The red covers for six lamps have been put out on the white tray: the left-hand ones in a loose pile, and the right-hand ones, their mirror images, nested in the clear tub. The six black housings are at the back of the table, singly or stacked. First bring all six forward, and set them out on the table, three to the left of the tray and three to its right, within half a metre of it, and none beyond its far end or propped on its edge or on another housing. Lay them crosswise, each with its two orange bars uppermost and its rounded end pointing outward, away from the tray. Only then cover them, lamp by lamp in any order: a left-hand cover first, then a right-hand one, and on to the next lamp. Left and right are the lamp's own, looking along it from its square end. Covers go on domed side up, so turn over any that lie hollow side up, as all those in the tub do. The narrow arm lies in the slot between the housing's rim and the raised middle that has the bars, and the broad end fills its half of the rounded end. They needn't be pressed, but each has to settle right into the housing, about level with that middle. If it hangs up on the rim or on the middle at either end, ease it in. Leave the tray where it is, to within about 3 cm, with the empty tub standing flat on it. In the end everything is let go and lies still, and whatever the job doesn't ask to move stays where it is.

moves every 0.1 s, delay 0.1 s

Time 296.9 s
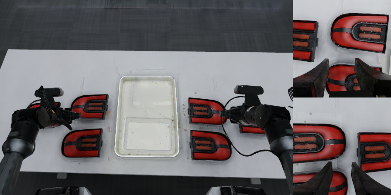C564 R576681319502593537600501492031 L420681317500593537600499502043

hold
hold
hold
hold
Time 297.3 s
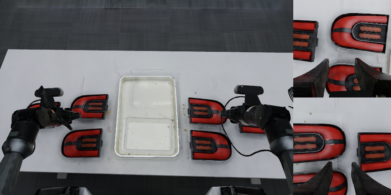C564 R576681319502593537600501492031 L420681317500593537600499502043

hold
hold
hold
hold
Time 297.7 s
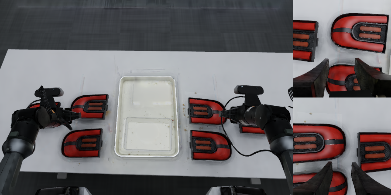C564 R576681319502593537600501492031 L420681317500593537600499502043

hold
hold
hold
hold
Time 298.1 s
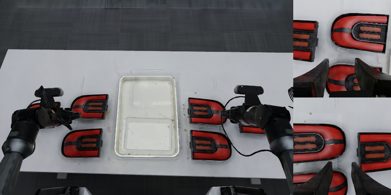C564 R576681319502593537600501492031 L420681317500593537600499502043

done
